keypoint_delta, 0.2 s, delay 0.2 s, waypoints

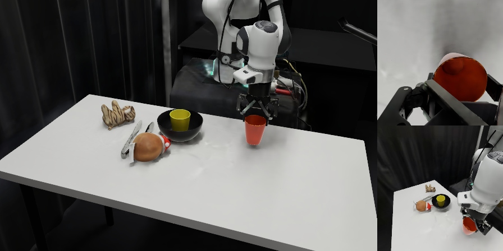R 241 655 1135, 0 100 0, 95 0 -31, 77. Camera 756, 0 51 86, 100 -1 0

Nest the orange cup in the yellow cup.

R467428510541501488465500514
